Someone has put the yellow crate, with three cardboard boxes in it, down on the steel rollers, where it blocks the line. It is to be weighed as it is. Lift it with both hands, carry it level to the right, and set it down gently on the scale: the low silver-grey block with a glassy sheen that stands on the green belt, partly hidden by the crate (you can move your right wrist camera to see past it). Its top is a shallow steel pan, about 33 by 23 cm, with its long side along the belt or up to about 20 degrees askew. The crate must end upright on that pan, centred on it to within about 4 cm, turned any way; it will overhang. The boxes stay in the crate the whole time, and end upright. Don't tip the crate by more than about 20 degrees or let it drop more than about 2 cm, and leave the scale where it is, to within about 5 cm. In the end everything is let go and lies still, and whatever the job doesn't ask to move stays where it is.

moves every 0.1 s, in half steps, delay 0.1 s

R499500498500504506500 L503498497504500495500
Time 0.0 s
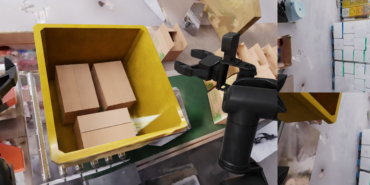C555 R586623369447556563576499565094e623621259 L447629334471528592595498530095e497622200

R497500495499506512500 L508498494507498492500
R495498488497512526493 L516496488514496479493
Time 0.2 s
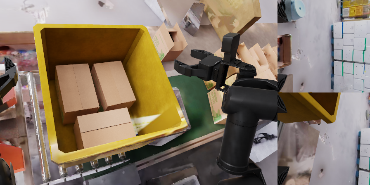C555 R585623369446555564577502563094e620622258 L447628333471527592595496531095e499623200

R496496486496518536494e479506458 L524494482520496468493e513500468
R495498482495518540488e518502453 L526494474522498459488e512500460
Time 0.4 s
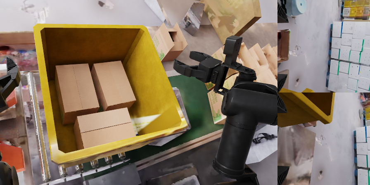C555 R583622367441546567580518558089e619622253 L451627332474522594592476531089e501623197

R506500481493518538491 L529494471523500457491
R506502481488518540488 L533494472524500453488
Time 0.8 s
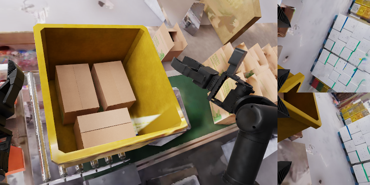C555 R581620364437532571576543548078e624622244 L458625327482513597579444522078e508623192

R505510476481516551491 L529496471516508453492
R501512475478512554488 L531494472514510452488
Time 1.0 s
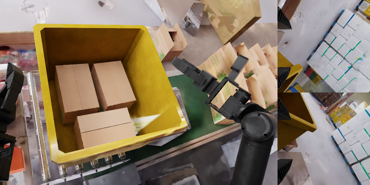C555 R581620361435522572565565540069e627620238 L463624324489509599565425514070e511623189

R496512472473510557492e526486453 L533494472512514449491e494494471
R497510474472508554488e526486460 L529492471511516449488e475494466
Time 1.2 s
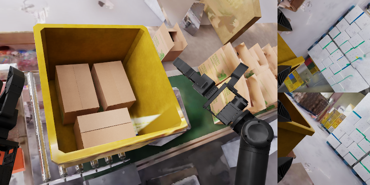C555 R580619359434515573554578533065e629619234 L466621322495505600554416507065e510622187

R492512471472504554492 L527502470504516449492
R491510473468502553494 L531500473502518449495
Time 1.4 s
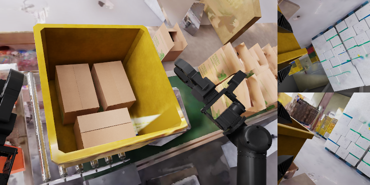C555 R579620355432507573532592521058e630618230 L470621318504503600532405501058e508622185

R491508473466500553500e514490479 L528496475502520451500e462492474
R493506479473498542500e521490483 L521498479499518460500e447488468
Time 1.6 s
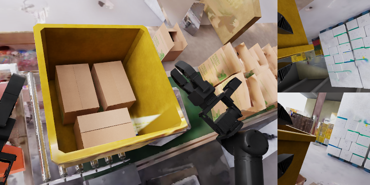C555 R578619353430502572514598510057e632617228 L473619316512500599514401498058e504621182

R493512479477498531500 L522508481494516469500
R496506486484498520500 L518506489496512478500
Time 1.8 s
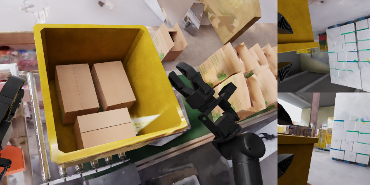C555 R578620352430501571506600504057e632617228 L475619315516500599505400499058e502620181

R496504493490498512500e533488495 L509504492498506487500e463488477
R497504497494500505500e534488497 L503504497497502495500e469488478
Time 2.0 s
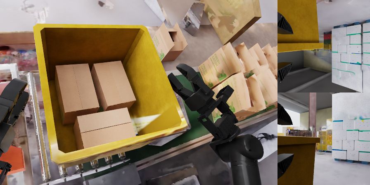C555 R578619351430499571500600501057e634616227 L475619314518499598500400499058e499620179

R496506493 L507506498
R495500494 L504502499
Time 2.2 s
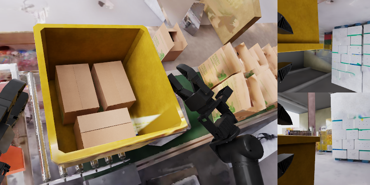C555 R577620351430501571501600500057e636615227 L476620314519500598500400500058e497619178

hold
hold
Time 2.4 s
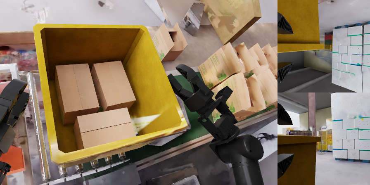C555 R577620351430501571501600500057e636615227 L476620314519500598500400500058e497619178

hold
R493500496500500500495 L508502502500502500494
R485500494500500500495 L515502506500502500494
R476502489500500500488e521490493 L524502509500508500488
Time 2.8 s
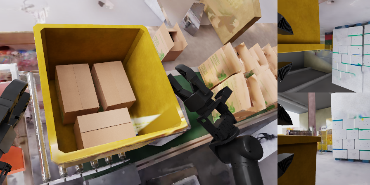C555 R576620350430500572500600500052e637615226 L478620314521500598500400501052e497619179

R470502487500500500490e527488491 L528502510500514500491e456490500
R466504482500498500486 L526502512500514500487e450488500
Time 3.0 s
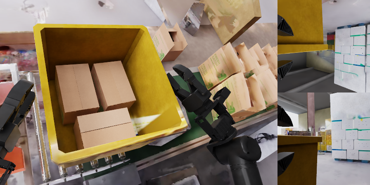C555 R574621349430501572501600500046e638614225 L480620315524500597500400500047e494618179

R468500487499500502490 L528504512500512500490
R477500491499500502491e525492501 L523500509500508500491
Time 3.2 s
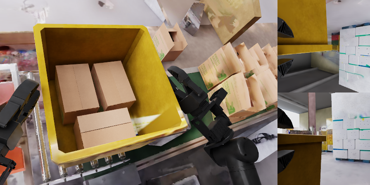C555 R570621348430500572500600500039e639614225 L483621316529500596500400501039e491618179

R483498493500500500495e541486508 L515498506500506500494
R490502493501498498464 L507498504500504500464
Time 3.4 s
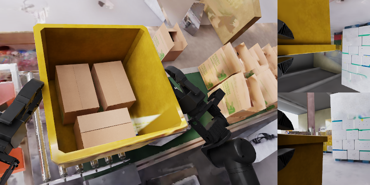C555 R569621348431500572500600500035e641613225 L485620317530500595500400500035e490618180

R493498494500498500465 L502500501500502500466
R499496498500498500476e536488512 L500500500499500502477
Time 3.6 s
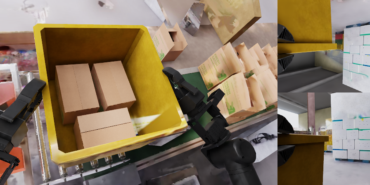C555 R569621347431500572500600500022e644612226 L485619317531500595499400500023e489618180

R497494497500498500479e545484517 L500498500499500502479
R495482496500498500479 L500486500499500502479e487494494
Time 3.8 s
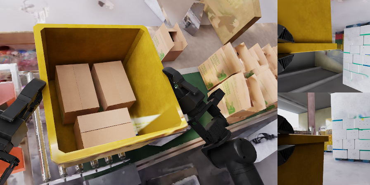C555 R569621347430501572501600499022e647611227 L485619317531500595500400501023e489617180

R497468497500498500479 L500474500500500500479e487494494
R497452497e528486510 L502458501
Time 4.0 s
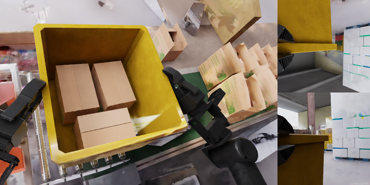C555 R569621347430504572502600497022e649610227 L485619317531502595500400502023e488617179

R496434499505500504490e533484514 L502440501
R494424500508500507490 L499430502507500498490
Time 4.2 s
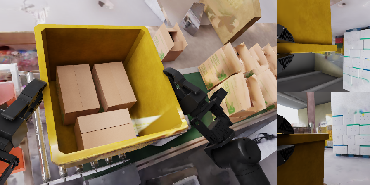C555 R569618346431506572504600495022e652608228 L485618316531506595500400506023e488617179

R493422502510498507490 L497422503511500499490
R493432504508498507490 L499432504511500499490
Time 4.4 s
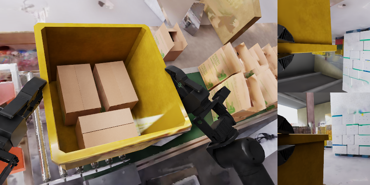C555 R569615346431506572504600495022e653608228 L485615316531506595500400506023e488617178

R495440503508498507490 L499440504511500499490
R495450503508498507490e513494512 L499450504511500499490
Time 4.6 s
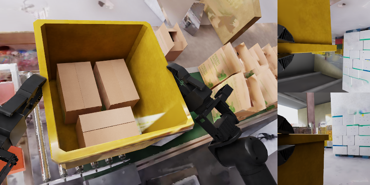C555 R569613346431506572504600495022e654607229 L485613316531506595500400506023e487617178

R495454503508498507490e513496512 L499454504511502499490
R493460502508500507490 L497458503511502499490
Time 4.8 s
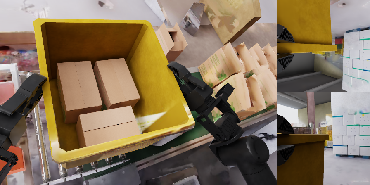C555 R569613347430506571504600495022e655607229 L485613316531506595500400506023e487616178

R493462502508500507490 L497458503511500499490
R495460503508498507490 L499460504511500499490
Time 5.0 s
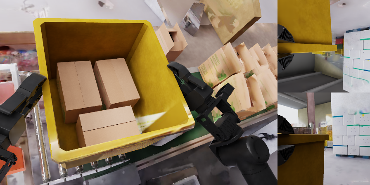C555 R569613346431506572504600495022e655607229 L485613316531506595501400506023e487616179

R495460503508498507490 L499460504511500499490
R495460503508500507490 L499460504511500499490
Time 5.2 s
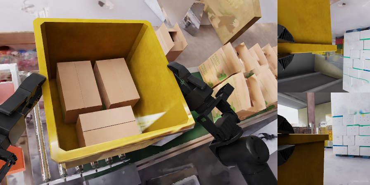C555 R569613346430506572504600495022e655607229 L485613316531506595501400506023e487616179

R495460503508500507490 L499460502511500499490
R495460503508498507490 L499460502511500499490
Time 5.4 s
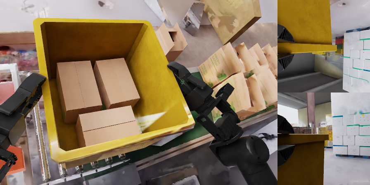C555 R569613346431506572504600495022e655607229 L485613316531506595501400506023e487616179

R495460503508498507490 L499460504511500499490
R495460503508500507490 L499460504511500499490
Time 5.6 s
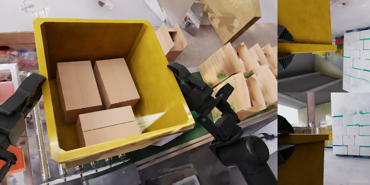C555 R569613346430506572504600495022e655607229 L485613316531506595501400506023e487616179

R495460503508500507490 L499460504511500499490
R495460503508498507490 L499460504511500499490
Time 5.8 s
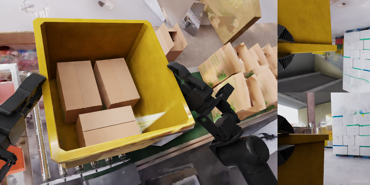C555 R569613346431506572504600495022e655607229 L485613316531506595501400506023e487616179

R495460503508498507490 L499460504511500499490
R495462503508500507490 L499464502509500498490
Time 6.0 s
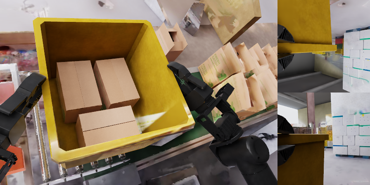C555 R569612347430505572503600495022e655607229 L485611317531505595501400505023e487616179

R506464508509500505490 L508472509507502498490
R515466513507500506490 L519482514
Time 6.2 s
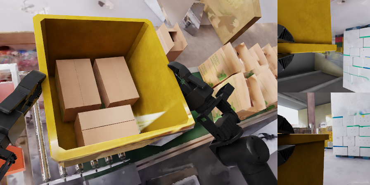C555 R570612347430505572503600496023e655607229 L486609317531503595501400503023e487617180

R536466521507500504490 L540488522
R549470525507502504490 L553494526
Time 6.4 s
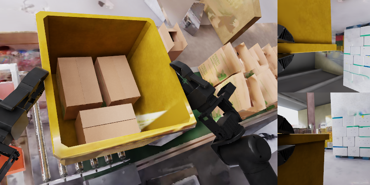C555 R574612349431505572503600495023e658605230 L489609320531502595500400502023e489618181

R568468530509504505490 L572492533502504501490
R580468533509504505490 L583492538502506501490e516512530
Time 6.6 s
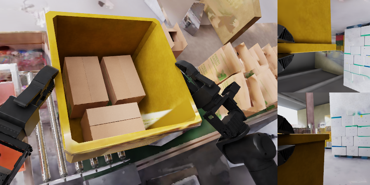C555 R579612350431505572502600495023e660604230 L494609322532502595501400502023e491619183

R599468539507504504490 L599492545501506498490e517512534
R611468542507504504490 L613494549501506498490
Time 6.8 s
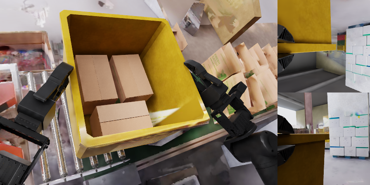C555 R591612354432505573502600495023e665600232 L506609328533502594501400502023e495621188

R616468546508506502490 L619492551502508499490
R616466546510506503490 L618492553502508499490e522510552
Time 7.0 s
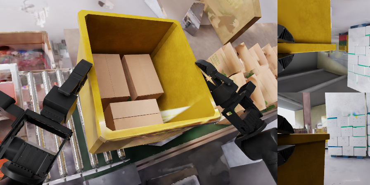C555 R600611357433505574502600495023e668597233 L515609332535502594500400502023e497622191

R616470546508506502490 L618494553500506500490e516506554
R618472546508506502490 L620496551500508500490
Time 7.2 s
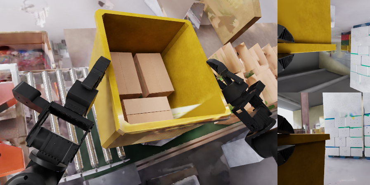C555 R612612361435505575502600496023e671594235 L526609338536502593500400502023e500623197

R618478545507506504490e521482535 L621502549502508501490
R618486545507506504490e517484540 L622508548502506499490
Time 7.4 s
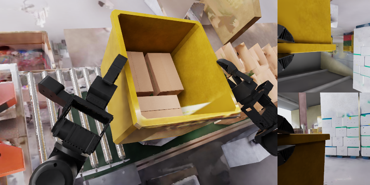C555 R627614365436505577502600495023e674591239 L540611344538503592501400502023e506623204

R608496544507504504490 L611520542501506498490e520498554
R597500540507504504490 L601524540500506500490e505494556
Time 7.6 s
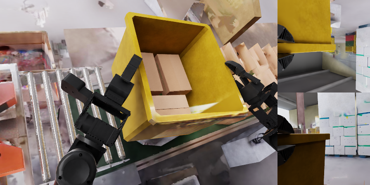C555 R635616368437505577502600495023e675590242 L548613347539503592500400503023e507623208

R579512537505504506490 L586530535501506502490
R568524538504504507490 L574538534499504502490
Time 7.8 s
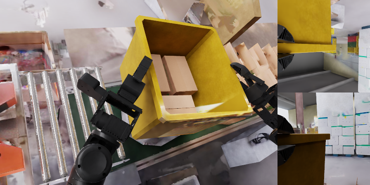C555 R644621370438505578502600495023e677588248 L556617351541504591501400504023e508623212

R548528535504504507490 L555542526
R535526531505504506490 L541540522499502502490e491492537
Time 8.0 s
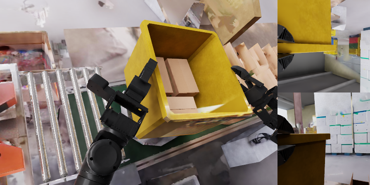C555 R649628372438506578501600493023e677588253 L562624354541505591501400505023e509622216

R519518526505502506490 L529532517e485492531
R512512524507500506490 L520526510
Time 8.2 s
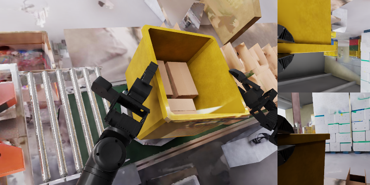C555 R651633373439507579501600492023e676589257 L564629355541507591501400507023e508621219

R507504521507500506490 L515522506503502503490
R503500520507502506490 L511520505
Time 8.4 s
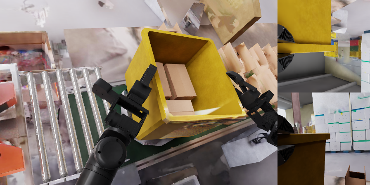C555 R652638374438507578501600491023e675589260 L564633356542507591502400507023e508621220

R504494514508502507490e487514517 L513516499e479494515
R505490510509502505490 L514512494e473494513
